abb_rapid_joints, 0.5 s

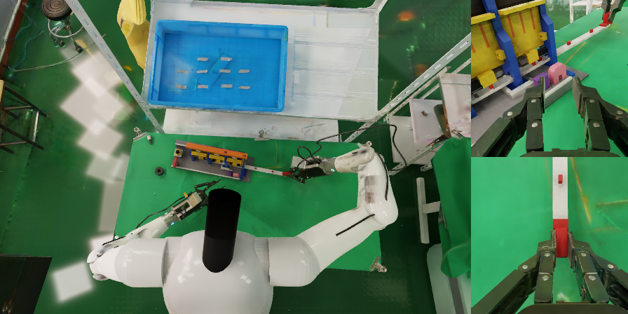R joints 94 -30 -77 50 -61 -76 -9, 359 -305 68, 9 49 -87, 98 -20 -1, 12. L joints -28 49 60 -57 -13 59 86, 309 15 76, 58 -80 -15, -81 -57 -10, 31. Camera 40 -42 1347, 30 -1 -95, -1 -100 1
T_ROB_R: MoveAbsJ [94.2,-30.1,-77.1,49.7,-60.9,-75.6,-8.7], vmax, fine, tool0;
T_ROB_R: g_MoveTo 12.0;
T_ROB_L: MoveAbsJ [-28.0,49.2,60.2,-57.0,-12.5,58.6,86.0], vmax, fine, tool0;
T_ROB_L: g_MoveTo 30.7;

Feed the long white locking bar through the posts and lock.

T_ROB_R: MoveAbsJ [94.2,-30.2,-77.5,54.0,-61.8,-73.2,-4.9], vmax, fine, tool0;
T_ROB_R: g_MoveTo 0.0;
T_ROB_L: g_MoveTo 31.4;
